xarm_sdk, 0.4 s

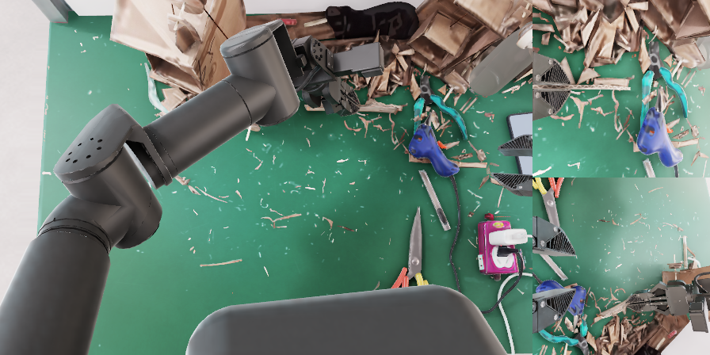R 309 -333 220, 22 61 -76, 94 -34 0, 39. L 470 -143 31, -2 -56 -83, -100 4 0, 7. Camera 155 32 870, 20 0 -98, -1 -100 0
right.set_servo_cartesian([309.0, -332.6, 219.8, 179.9, -40.5, 70.0])
right.set_gripper_position(310)
left.set_servo_cartesian([470.3, -143.2, 31.1, -179.8, -33.9, -92.5])
left.set_gripper_position(52)

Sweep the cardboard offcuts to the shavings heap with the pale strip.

right.set_servo_cartesian([309.0, -332.6, 219.8, 179.9, -40.4, 70.0])
right.set_gripper_position(315)
left.set_servo_cartesian([453.8, -141.8, 35.0, -180.3, -33.3, -92.2])
left.set_gripper_position(40)
